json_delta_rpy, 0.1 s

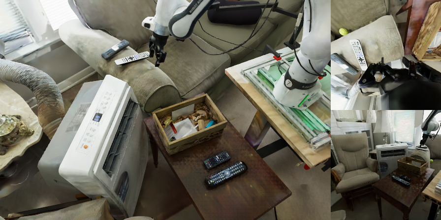R 486 -437 237, 25 -2 -97, -1 100 -3, 70. Camera 806 404 1023, -25 -55 -80, -91 42 0

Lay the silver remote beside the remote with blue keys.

{"arm": {"position": {"x": 2.4, "y": -12.5, "z": -0.7}, "rotation": {"roll": 0.0, "pitch": -0.2, "yaw": 0.1}}}
